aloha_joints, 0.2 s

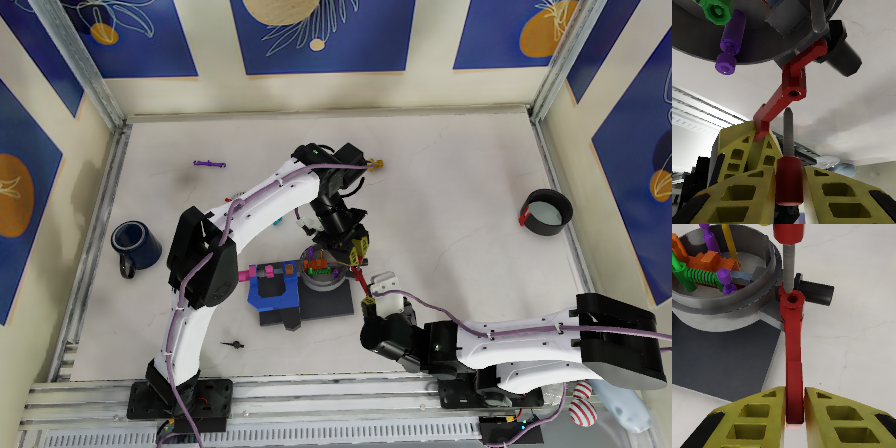R joints 78 65 20 -3 44 41, 169 -81 87, 78 32 -55, 36 -93 -3, 8. L joints -44 123 112 -78 34 -94, 235 -52 145, -38 -39 -83, 76 -65 -5, 12. Camera -175 -7 977, 51 0 -86, -3 -100 -1
[-0.766, 2.143, 1.955, -1.369, 0.586, -1.645, 0.13, 1.362, 1.142, 0.351, -0.051, 0.762, 0.707, 0.08]

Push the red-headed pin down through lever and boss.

[-0.765, 2.142, 1.938, -1.340, 0.586, -1.640, 0.00, 1.361, 1.142, 0.351, -0.050, 0.762, 0.706, 0.00]
